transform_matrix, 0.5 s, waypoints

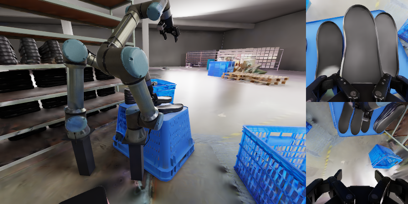R 254 -461 1052, 65 -23 -72, 52 83 20, 87. L 270 -324 560, 22 -25 -94, -74 -67 0, 84. Camera -783 -431 920, 94 10 -32, 10 -99 -1
right matrix: -0.550 0.520 0.654 0.254 0.507 0.830 -0.233 -0.461 -0.664 0.203 -0.720 1.052; gripper: 0.087
left matrix: 0.636 -0.738 0.224 0.270 -0.695 -0.674 -0.248 -0.324 0.334 0.002 -0.943 0.560; gripper: 0.084

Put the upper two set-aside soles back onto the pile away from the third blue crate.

right matrix: -0.550 0.520 0.654 0.254 0.508 0.829 -0.233 -0.461 -0.663 0.204 -0.720 1.052; gripper: 0.088
left matrix: 0.584 -0.784 0.208 0.250 -0.738 -0.620 -0.265 -0.362 0.337 0.001 -0.942 0.560; gripper: 0.049
